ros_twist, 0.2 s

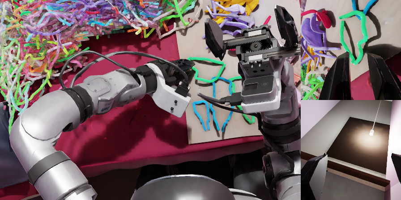R 274 -81 394, 36 30 88, -1 -94 33, 78. L 282 -1 28, 23 -72 -66, -57 45 -69, 21. Camera 130 -20 940, 11 11 -99, -10 -99 -12

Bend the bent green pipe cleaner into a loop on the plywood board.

right_twist: {linear: {x: 0.000, y: 0.000, z: 0.000}, angular: {x: 0.00, y: 0.00, z: 0.00}}
right_gripper: {position: 0.080}
left_twist: {linear: {x: -0.057, y: 0.086, z: 0.128}, angular: {x: -0.03, y: -0.01, z: -0.01}}
left_gripper: {position: 0.024}
